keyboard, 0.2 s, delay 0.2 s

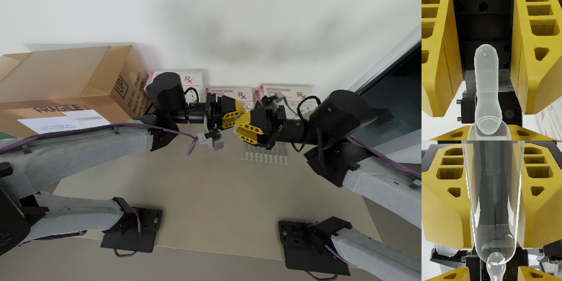R 62 268 182, -99 1 14, 1 100 -2, 27. L 67 271 223, 100 2 -5, -2 100 -3, 18. Camera 555, -3 88 47, 100 4 0

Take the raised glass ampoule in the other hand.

R> d18 r1 s5 L> r1 s1 k7 q1 j1 x6
